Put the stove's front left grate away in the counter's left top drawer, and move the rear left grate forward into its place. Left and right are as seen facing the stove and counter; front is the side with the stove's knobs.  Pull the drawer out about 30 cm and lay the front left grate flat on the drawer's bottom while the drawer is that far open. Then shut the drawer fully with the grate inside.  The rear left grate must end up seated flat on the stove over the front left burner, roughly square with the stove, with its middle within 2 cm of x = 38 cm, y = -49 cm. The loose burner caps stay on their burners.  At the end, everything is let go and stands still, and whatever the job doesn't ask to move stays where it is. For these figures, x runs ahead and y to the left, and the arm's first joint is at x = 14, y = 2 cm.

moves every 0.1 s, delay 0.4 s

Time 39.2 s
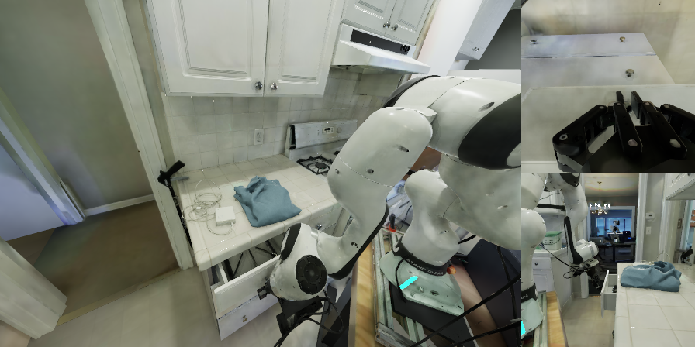C531 R517670330485592535412503453014e580512320

R494512523501497497500
R496512519501498497500
R497512517500498497500
R496512518500498497500
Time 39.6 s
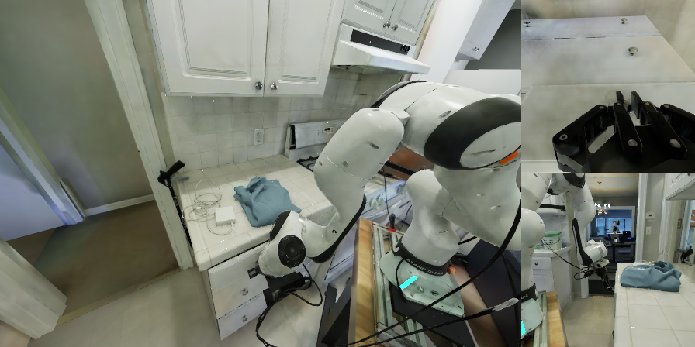C531 R509670344484591538411504454014e577514324

R498512516500498497500
R499512513500498497500
R500512512501498497500
R500512512501498497500
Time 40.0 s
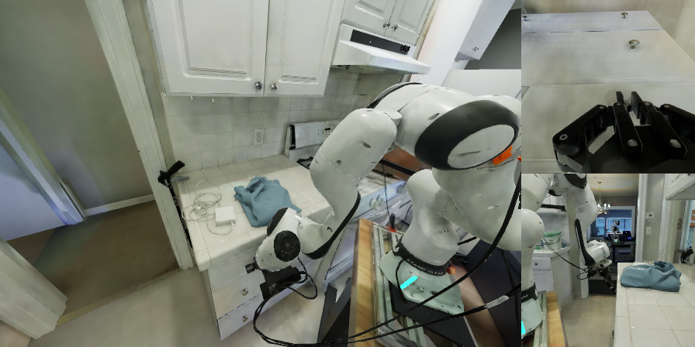C531 R507670348484591538412504453014e576515326

R500512513501498497500
R500511513501498497500
R500511513501498497500
R500511513501498497500
R504500506501498497500
R508488500501499497500
R516466490501499497500
R524445480501499496500
R535426481499503495500
R545415485497506494500
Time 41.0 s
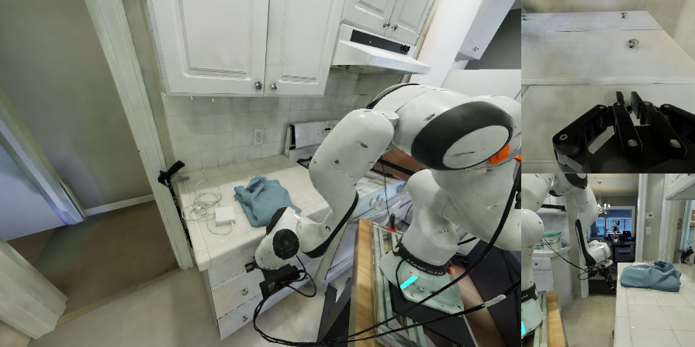C531 R506670348483591538412503453014e577515327

R550411499494509493506
R553411512491511493506
R555414523489513493508
R556418528489514493500
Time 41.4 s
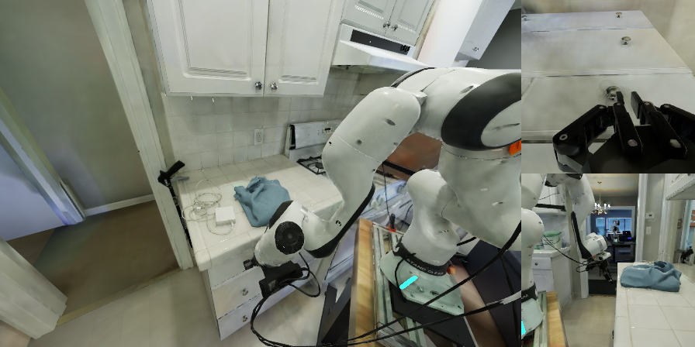C531 R506656343483591538411502454014e586506328

R560429536488515493507
R563439540488516494500
R567457551489517496500
R570471558490519498500
